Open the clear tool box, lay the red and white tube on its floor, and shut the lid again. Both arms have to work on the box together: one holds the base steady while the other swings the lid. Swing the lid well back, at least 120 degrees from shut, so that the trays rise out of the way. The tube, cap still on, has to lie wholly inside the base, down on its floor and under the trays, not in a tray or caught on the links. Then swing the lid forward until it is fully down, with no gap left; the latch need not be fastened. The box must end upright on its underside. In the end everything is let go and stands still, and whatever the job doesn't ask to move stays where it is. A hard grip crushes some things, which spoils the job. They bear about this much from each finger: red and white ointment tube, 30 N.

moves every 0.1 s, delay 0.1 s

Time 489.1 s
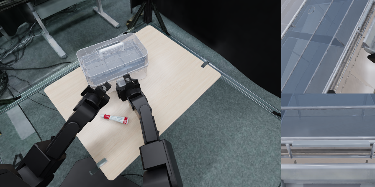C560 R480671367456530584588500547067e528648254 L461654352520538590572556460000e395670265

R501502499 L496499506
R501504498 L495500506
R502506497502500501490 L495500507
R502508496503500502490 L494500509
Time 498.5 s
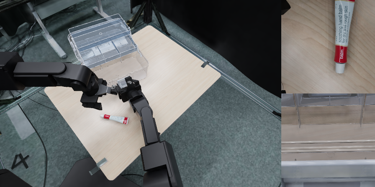C560 R481671367454523586588500547067e528649253 L463652328522598499486502401067e375595333

R500505499 L506510484498505501500e513492506
R500505499 L505507486499505502500
R500505499 L507505487499504501500
R500505499 L507507485498504501500
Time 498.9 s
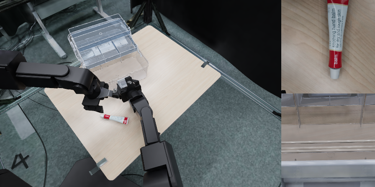C560 R481671367454523586588500547067e528649253 L465654325521598498483501401067e377593334

R500505499 L505507487498503501500
R500505498 L503506489499503501500e508495503
R500505499 L501506490499503501500e507495503
R500505499 L501504491499503502500
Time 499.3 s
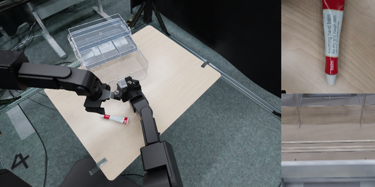C560 R481671367454523586588500547067e528649253 L465655324520598497482501402067e379593334

R500505499 L502503492
R500505499 L503503492
R500505499 L501503494
R500505499 L500502495
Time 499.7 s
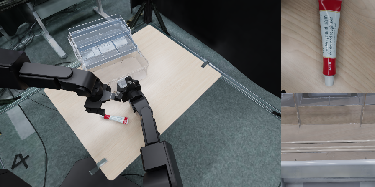C560 R481671367454523586588500547067e528649253 L466655323520598496481500402067e380592335

R500505499 L500502497
R500505499 L500501498
R500505499
R500505498
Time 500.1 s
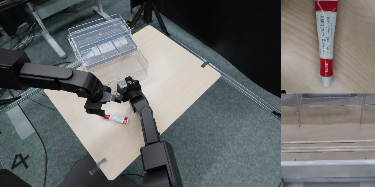C560 R481671367454523586588500547067e528649253 L466656322520598496480499402067e380593335

R500505499
R500505498 L497514501
R500505499 L495528503
R500505499 L492539505
R500505499 L490544506499499502500
R500505499 L491539507
